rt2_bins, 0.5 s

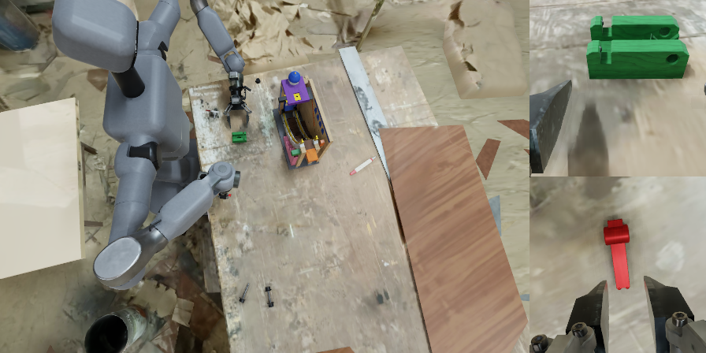R 229 -286 55, -10 3 -99, 22 98 1, 25. L 300 51 22, -1 -92 -39, -100 1 -1, 82. Camera 379 -507 1088, 3 26 -96, 100 -8 1

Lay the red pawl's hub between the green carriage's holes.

0 126 127 109 127 127 128 186 128 128 128 128 128 128 15
